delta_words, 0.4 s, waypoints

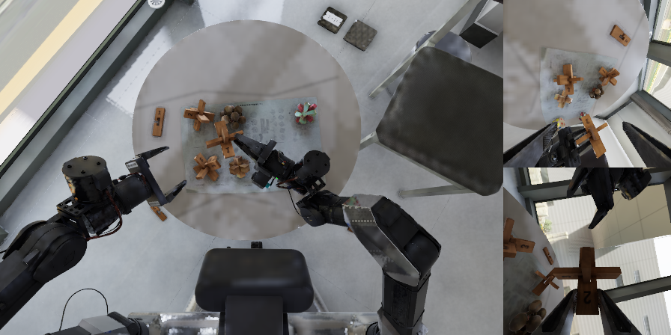R -41 562 152, -83 -6 55, 15 -98 12, 25. L -186 536 83, 51 66 56, -37 -42 83, 82. Camera 1161, -2 99 15, 100 2 0

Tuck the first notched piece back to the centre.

R right 25 down 15 away 10 tipnear 4 cw 5 tipright 5 close 25 L left 30 down 40 near 30 cw 3 tipleft 6 close 36
